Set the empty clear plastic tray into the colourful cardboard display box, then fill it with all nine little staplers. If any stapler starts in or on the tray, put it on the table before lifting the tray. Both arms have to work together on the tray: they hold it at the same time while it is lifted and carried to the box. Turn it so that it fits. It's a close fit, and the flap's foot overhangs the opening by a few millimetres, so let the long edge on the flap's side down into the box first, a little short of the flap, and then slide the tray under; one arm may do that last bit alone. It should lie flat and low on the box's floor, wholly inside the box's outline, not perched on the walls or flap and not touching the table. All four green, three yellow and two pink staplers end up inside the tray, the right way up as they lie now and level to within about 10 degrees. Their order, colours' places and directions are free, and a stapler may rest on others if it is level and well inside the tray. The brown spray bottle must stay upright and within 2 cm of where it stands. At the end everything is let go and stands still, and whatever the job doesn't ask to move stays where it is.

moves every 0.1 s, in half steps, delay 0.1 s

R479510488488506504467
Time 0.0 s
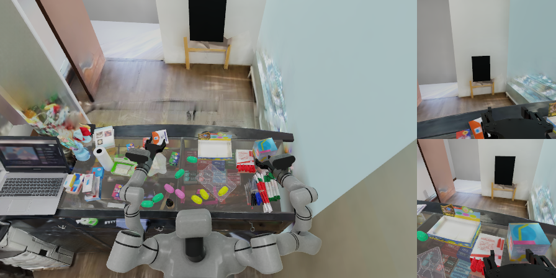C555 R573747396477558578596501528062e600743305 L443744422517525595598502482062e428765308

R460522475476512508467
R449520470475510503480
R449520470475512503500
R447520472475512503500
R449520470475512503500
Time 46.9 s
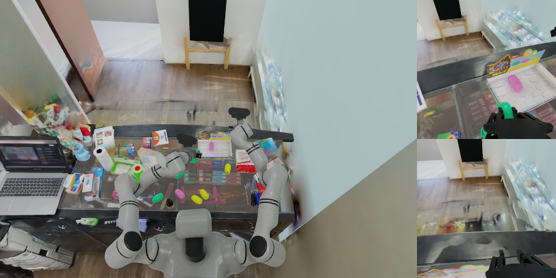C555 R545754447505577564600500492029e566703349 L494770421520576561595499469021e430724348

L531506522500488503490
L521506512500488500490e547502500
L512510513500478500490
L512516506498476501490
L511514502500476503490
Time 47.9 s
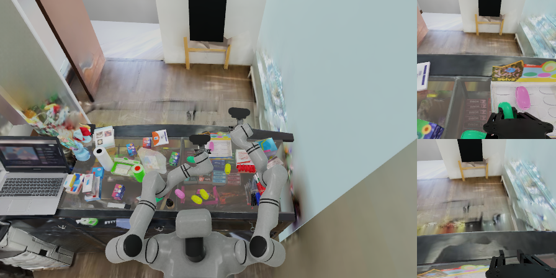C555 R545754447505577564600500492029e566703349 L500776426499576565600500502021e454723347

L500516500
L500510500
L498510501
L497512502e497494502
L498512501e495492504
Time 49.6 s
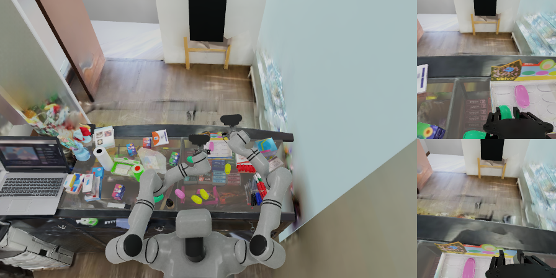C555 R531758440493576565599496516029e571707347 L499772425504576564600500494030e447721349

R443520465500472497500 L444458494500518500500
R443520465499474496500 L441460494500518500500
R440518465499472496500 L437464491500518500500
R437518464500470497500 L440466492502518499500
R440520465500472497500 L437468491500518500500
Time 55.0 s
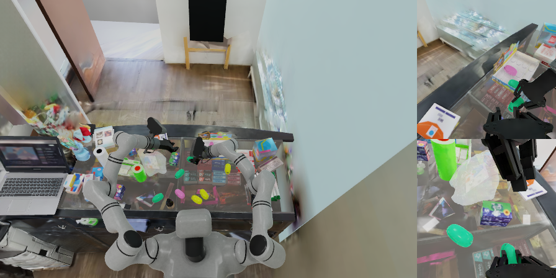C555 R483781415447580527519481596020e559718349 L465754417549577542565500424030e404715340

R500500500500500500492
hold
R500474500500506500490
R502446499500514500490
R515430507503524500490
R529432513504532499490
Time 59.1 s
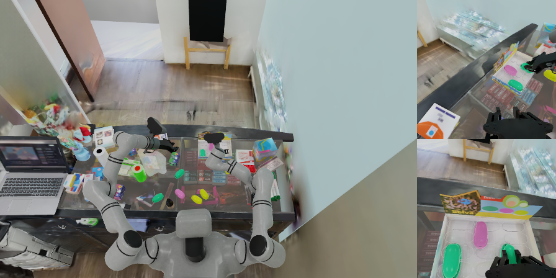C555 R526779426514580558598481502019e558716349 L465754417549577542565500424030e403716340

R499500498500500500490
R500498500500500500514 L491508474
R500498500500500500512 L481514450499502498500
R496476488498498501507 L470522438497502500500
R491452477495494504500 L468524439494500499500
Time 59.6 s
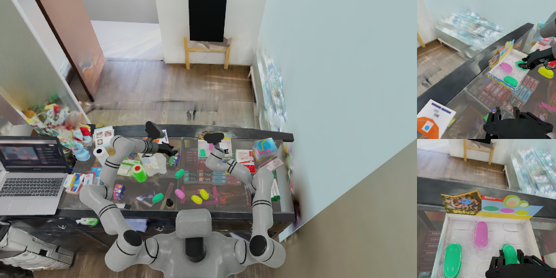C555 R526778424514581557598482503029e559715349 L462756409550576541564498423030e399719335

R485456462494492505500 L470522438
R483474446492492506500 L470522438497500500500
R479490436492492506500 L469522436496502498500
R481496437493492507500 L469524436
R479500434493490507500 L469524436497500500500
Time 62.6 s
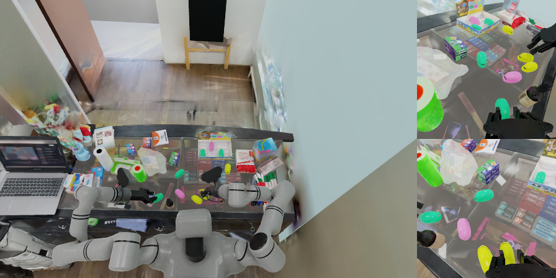C555 R503776365465586536582510556029e578726341 L442775358561575527558481421030e383737290

R502506499
hold
hold
hold
R497504502500498500506
R491508504500498500506
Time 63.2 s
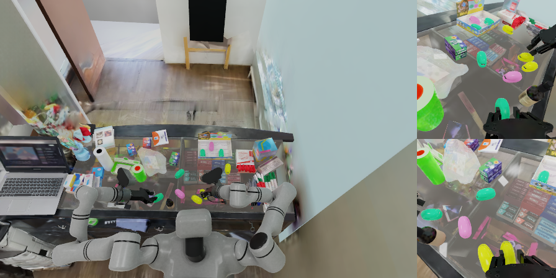C555 R502777365464586536581510557031e580727340 L442776358560575526558481421030e383737290

R492512503500498500500
R496514501
R498516501
R499516498
R499510498
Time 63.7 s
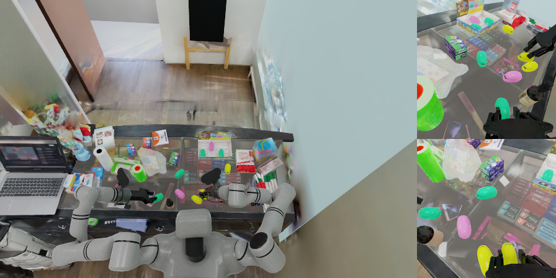C555 R502780366464586535581510558034e580729339 L442776358560575526558481421030e383737290

R499510498
R497512500
R499512498
R499506498
hold
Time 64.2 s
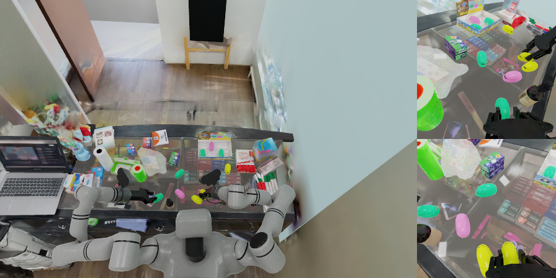C555 R502782366464586535581510558034e580731338 L442776358560575526558481421030e383737290

hold
hold
R500500500500498500477
R500500500500498500477
R500500500500500500486
R500498500501500502490
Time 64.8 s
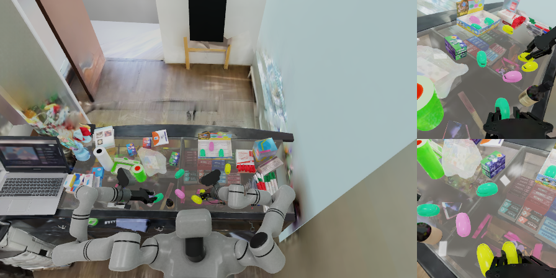C555 R501783365463586535580510559022e580731338 L442776358560575526558481421030e383737290

R500498500500500500490
R500500500500500500490
R500472503500502500490
R501446504500504500490
R508442524503506500490
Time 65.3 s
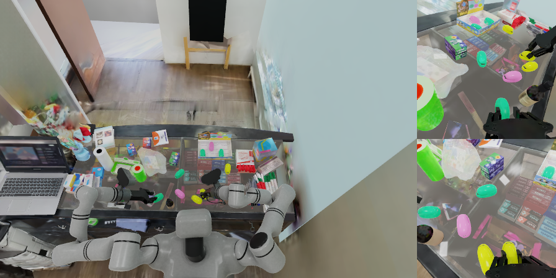C555 R501777366464586535581511557022e580728339 L442776358560575526558481421030e383737290

R517454540502510499490
R524470554502512499490
R523482560502510499490
R527494562500512500490
R526498563500512500490
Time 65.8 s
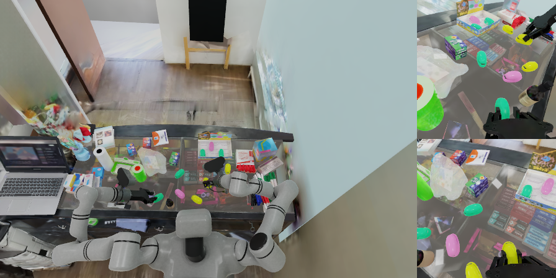C555 R507770379467586539586510550022e580722341 L442776358560575526558481421030e383737290

R527500562500514500490
R526498563498514501490
R526498563500512500490
R524498564500512500490
R523498562500512500490
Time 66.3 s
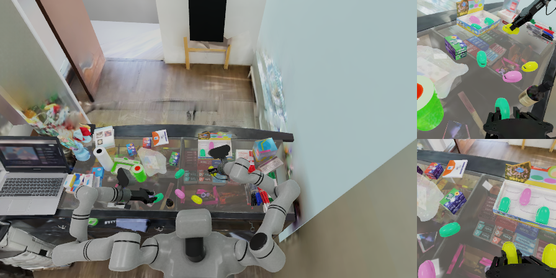C555 R513770395472586542591510540022e581720342 L442776358560575526558481421030e383737290

R524498564501512502490
R524498564501512502490
R526498563500512500490
R522496561500510500490
R520498562500512500490
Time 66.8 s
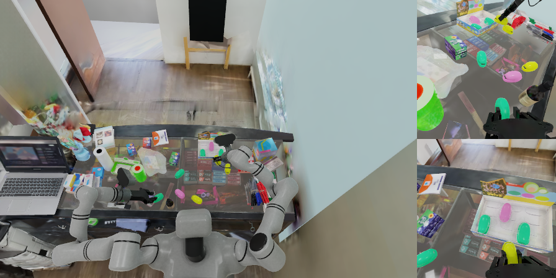C555 R521770412477586545595510530022e578718343 L442776358560575526558481421030e383737290

R521498564501512502490
R520498562501510502490
R522500561500512500490
R520500562500512500490
R518504559500510500490
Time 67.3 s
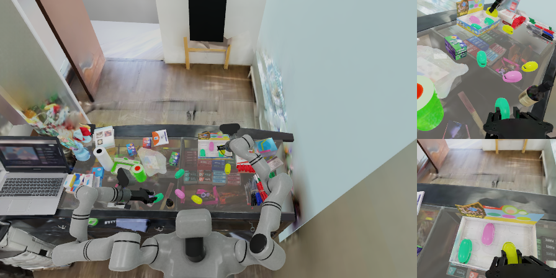C555 R527770428482586548598510519022e571715346 L442776358560575526558481421030e383737290

R516508553500510500490
R506506532500506500490
R501508519500508500490
R502512516500510500490
R501514512500510500490
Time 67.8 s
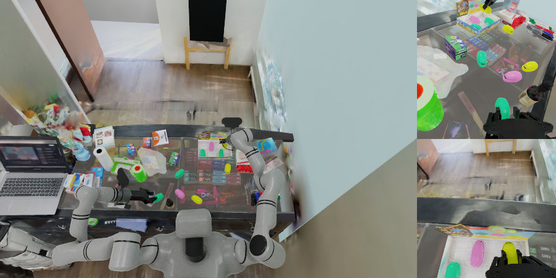C555 R531772437486586549599510510022e564712349 L442776358560575526558481421030e383737290

R500514507500510500490
R500516503500510500490
R498518501500510500490
R497518500
R497518500
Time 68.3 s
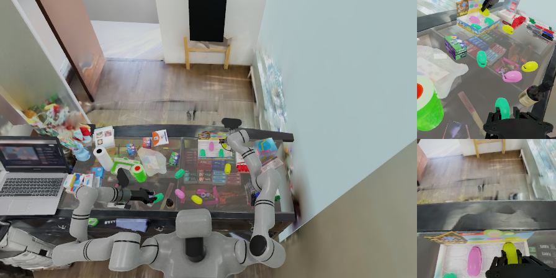C555 R531776438490586550599511502022e562714349 L442776358560575526558481421030e383737290

R499518498
R499518498
R500514497
R500512500
R500514500
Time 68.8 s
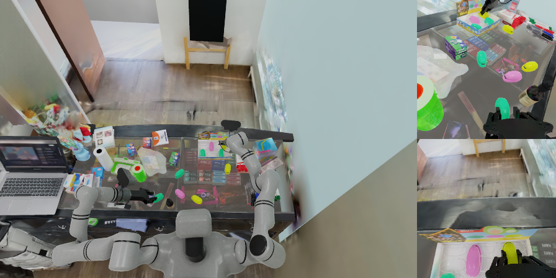C555 R531779438490586550599511502021e562715349 L442776358560575526558481421030e383737290

R499512498
R500508497
hold
hold
hold
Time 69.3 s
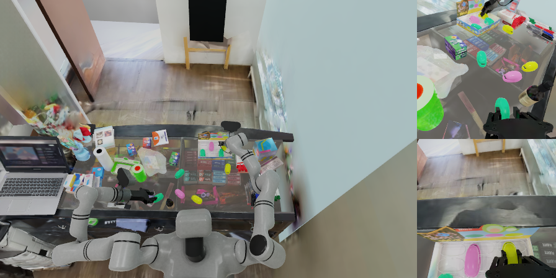C555 R531781438490586550599511502021e562716349 L442776358560575526558481421030e383737290

hold
R500500500500500500514 L503504500500502500512
R500498500500500500509 L507510503500502500512
R500490500500500500505 L509512506500500500508
R500480500 L510510507
R498468501 L512508506
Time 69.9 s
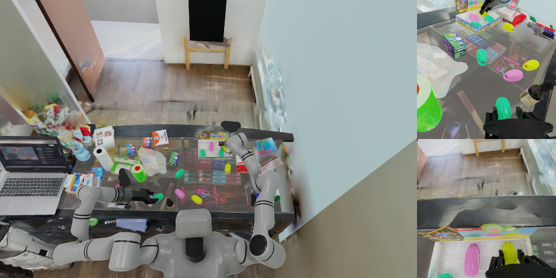C555 R531780438490586550599510502030e562715349 L443778358560576526558481421042e384738290

R497466502 L512508506
R498474501 L508504504
R500478500 L508504504
R500480500 L506504505
R498480501 L505502504
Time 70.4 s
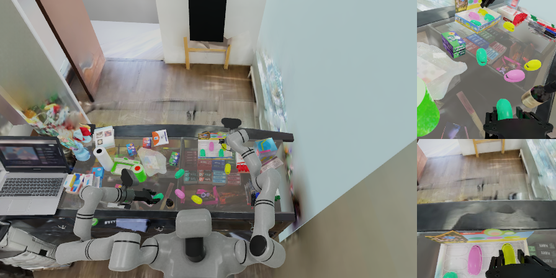C555 R531774438490586550599510502030e562712349 L444780359560576526558481421042e385739291

R501482502 L505502504
R501484502 L505502504
R498490501 L508506504
R497496500 L509508506
L508504504
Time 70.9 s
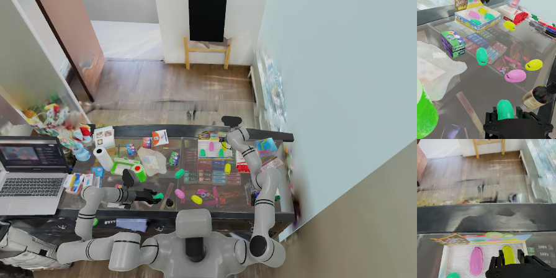C555 R531771438490586550599510502030e561711349 L446782360560576526558481421042e386740291

L505500504
hold
hold
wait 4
R504500475 L500500500500502500470
R506500451500502497500 L500500500500502500470
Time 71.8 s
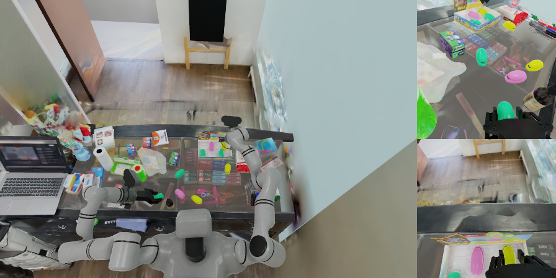C555 R529770436489586550599512502030e563712349 L446782360560575526558481420031e386740292

R515504439499502496500 L500472500500496500481
R514504438499502496500 L501444502500494500491
R514504438 L514444519503492500491
R513504436501502494500 L526456536501488502491
R513504436501502494500 L535468549502488503490
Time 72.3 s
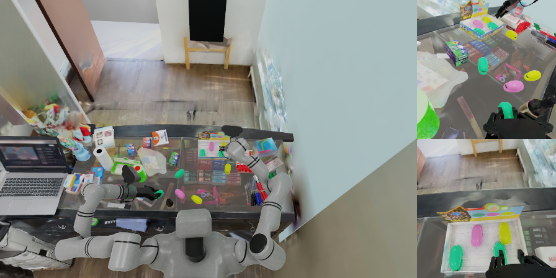C555 R531771420493586550600509499030e574716345 L449772364559575530565479427022e385737297

R511504437499500496500 L540480555504490502490
R512504442499502496500 L542490558503488500490
R510506446 L545494559503486500490
R506506461499502496500 L547494558503488500490
R507506475 L548494556504488499490
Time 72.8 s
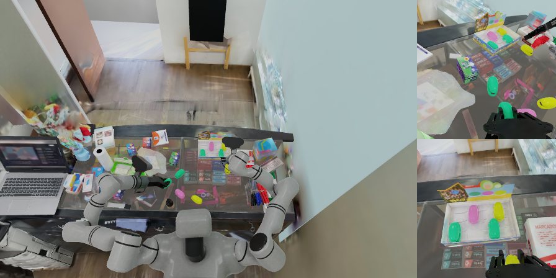C555 R533772406496587550600506496030e580719343 L459770378553576538574480436021e388736311

R503504483500502497500 L547494558504488499490
R503506483500502497500e493514500 L547494558503488500490
R503510483499502496500e493514500 L547494558502486499490
R498510484 L547494558502488499490
R499510486500502497500 L548496556500488500490
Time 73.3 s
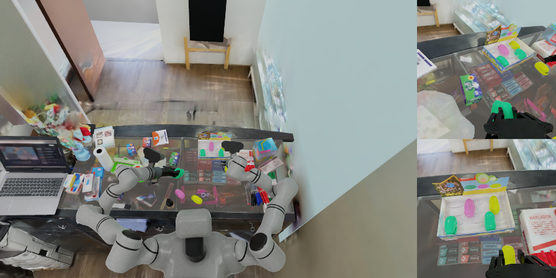C555 R534773402500587550600504495030e579720342 L470770393547576546583481447021e397735325

R502510486500504497500 L547496558501486502490
R502514486499502496500 L548496556503486500490
R502514489 L547496555502486499490
R500516493500502497500 L547496555502488499490
R501516494 L547496555500488500490
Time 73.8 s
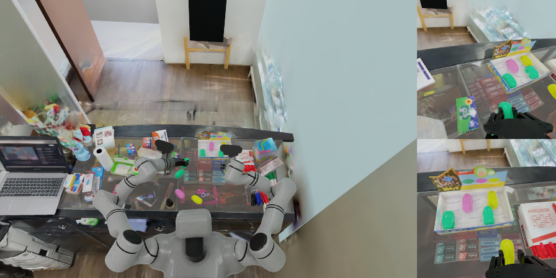C555 R534775399503586551600501492030e578722342 L480770408540575553589481459021e410733337

R499510496 L547498555500486500490
R500506497 L548498556500486500490
L549498554500486500490
L549498554500486500490
L549500554501486502490
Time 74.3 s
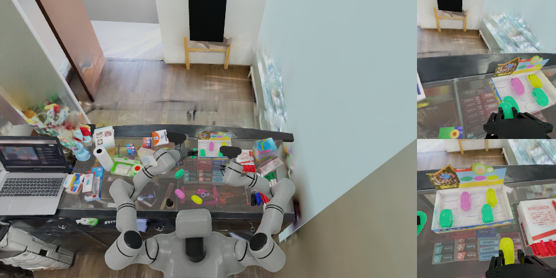C555 R534776399504586551600501492030e578723342 L491769422532575557594481473021e426729345

L547500555501486502490e577482518
L548504552500486500490
L546510546500488500490
L530506528500494500490
L519506519500492500490
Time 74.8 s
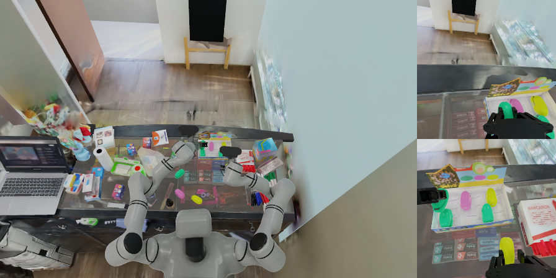C555 R534777399504586550600501492030e578723342 L501771434525575561597481484021e443724349

L513510518500486500490
L514514512500486500490
L510516507500486503490
L504518505500484503490
L506516501500486500490
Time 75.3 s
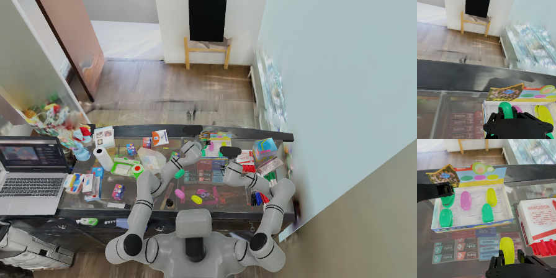C555 R534777399504586550600501492030e578723342 L503774438516575564598481499021e450722348

L503518498500494500490
L502518499
L497518500
L497518500
L497514500
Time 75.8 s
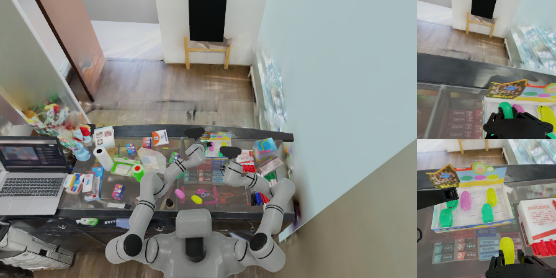C555 R534777399504586550600501492030e578723342 L503778438514575565598481501021e453724347

L498512501
L496514501
L496514501
L497508500
L497504500
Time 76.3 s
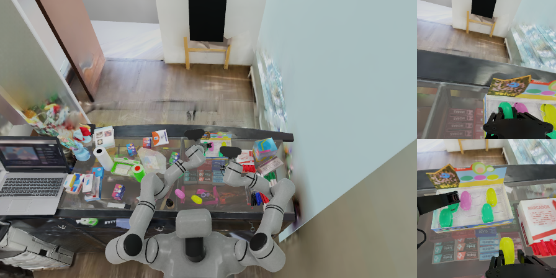C555 R534777399504586550600501492030e578723342 L504780438514575565598481501021e453725347

hold
hold
hold
hold
R501504504499504498511 L498500501498500501514
R500510507499506498511 L500498500500500500510
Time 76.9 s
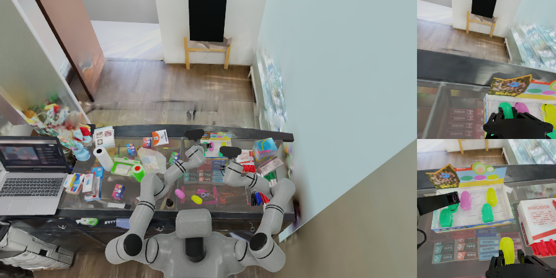C555 R534777399505586550600500490034e577723342 L503781438514575564598481501024e453725347

R497512510500504500507 L500488500500500500506
R499514508500504500500 L498482501
R501514509 L500472503
R500510507 L500472500
R501508504 L498474501
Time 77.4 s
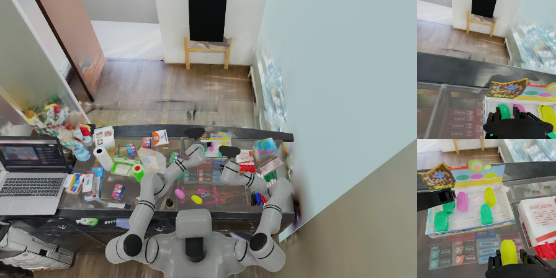C555 R534780401506586550599500487040e576724343 L503776438513575564598481501030e453723348

R501506502 L501484502
R501506502 L501486502
R502504503 L500488500
R502506503 L498484501
R501506504 L500482500
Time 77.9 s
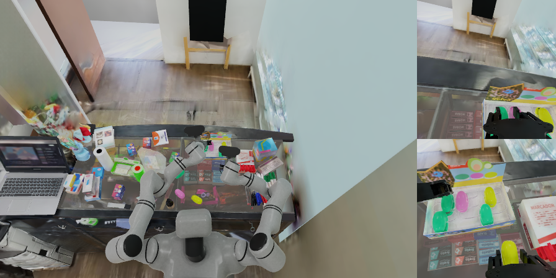C555 R534782402506586550599500487040e576725343 L503773438513575564598481501030e453721348

R501506504 L500482500
R501504502 L501488502
L501494502
hold
hold
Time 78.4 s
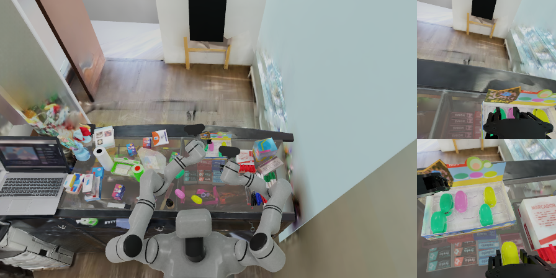C555 R534782402506586550599500487040e576725342 L503771438514575564598481501030e453720348

hold
hold
hold
R500500500500500500471 L485500479500506500500
R500500500500500500471 L467500457500514500500
R501472502500498500482 L451506449500516500500
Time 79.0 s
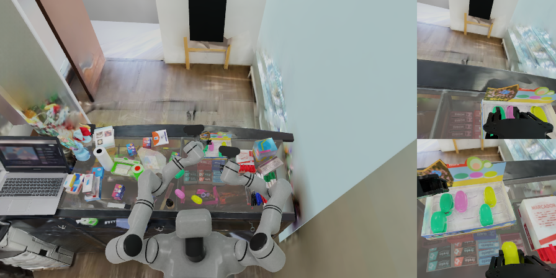C555 R534783402506586550599500487022e576724343 L501770433517575564598481495030e447723348

R500446503500498500490 L446506450500514500500
R500438527503498500490 L450504448500514500500
R500448544502494499491 L450502448500516500500
R502466560501494502490 L450504448498516501500
R499480570 L448504449500514500500
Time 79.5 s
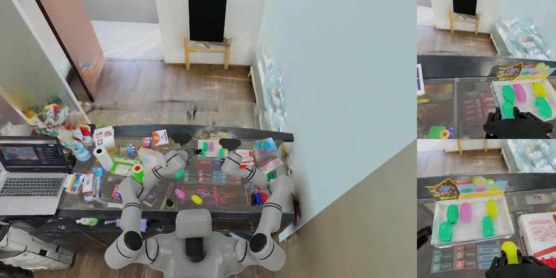C555 R534771410504587550600500493021e574718345 L490770419527575560596481480030e427732344

R502494570501498502490 L450502448500514500500
R496500570501494502490 L448504449498514501500
R498508551500494500490 L448502449500516500500
R497512534500496500490 L450502448500516500500
R497514520498494501490 L450504448500514500500e448520456
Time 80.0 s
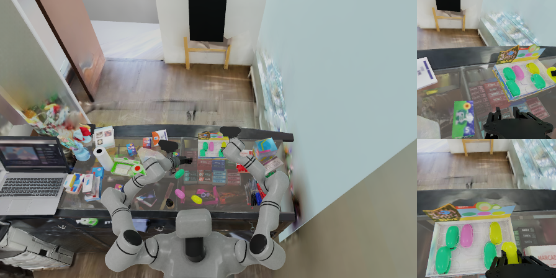C555 R535772424502586550600499497021e570715347 L479770406536575555592481465030e412736336

R497514510500494503490 L452506451500512500500e455520456
R496508505 L469510468498506501500
R498510501500496500490 L480508480498508501500
R498514501 L485504479500516500500
R500518500 L483504483500516500500
